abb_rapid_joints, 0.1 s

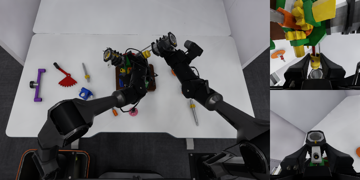R joints 27 90 -50 19 -23 29, 437 -129 264, 92 31 -24, 6 -71 -71, 54. L joints -51 120 -79 -83 -42 -70, 438 -34 178, 92 -13 -38, 37 60 71, 32. Camera -1 3 849, 39 -1 -92, 1 -100 2
T_ROB_R: MoveAbsJ [26.8,89.9,-49.9,18.5,-23.0,29.3], vmax, fine, tool0;
T_ROB_R: g_MoveTo 53.9;
T_ROB_L: MoveAbsJ [-50.8,120.0,-79.4,-83.0,-41.9,-70.3], vmax, fine, tool0;
T_ROB_L: g_MoveTo 31.5;

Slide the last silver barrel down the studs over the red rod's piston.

T_ROB_R: MoveAbsJ [27.2,90.6,-49.9,19.1,-23.0,29.1], vmax, fine, tool0;
T_ROB_R: g_MoveTo 12.9;
T_ROB_L: MoveAbsJ [-50.9,120.2,-79.3,-83.1,-42.1,-70.6], vmax, fine, tool0;
T_ROB_L: g_MoveTo 27.1;
